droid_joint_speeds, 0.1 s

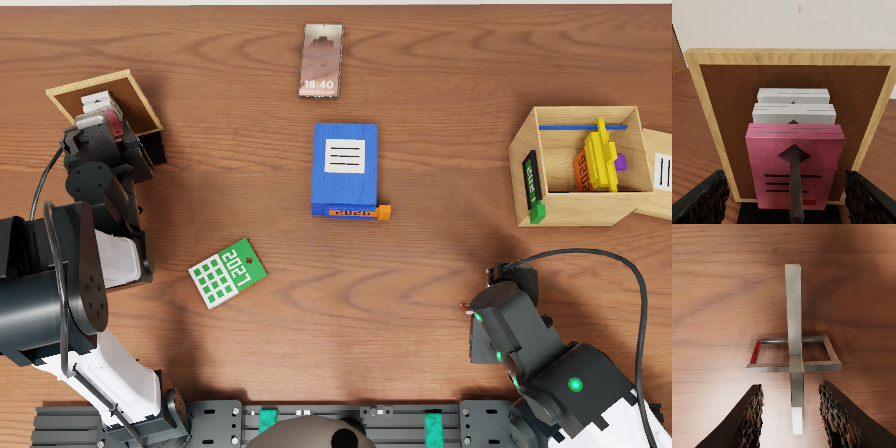R joints 35 31 18 -52 15 32, 149 -207 70, 47 0 -88, -1 -100 -1, 31. L joints 13 106 28 68 -4 -1, 420 370 127, 93 30 -20, 31 -95 0, 59. Camera 3 20 883, 34 0 -94, 0 -100 0

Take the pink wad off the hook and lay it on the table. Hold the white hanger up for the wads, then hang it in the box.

[-0.03, 0.08, -0.06, 0.14, -0.02, -0.04, 0.68, -0.01, 0.06, 0.07, -0.01, 0.00, 0.00, 0.37]
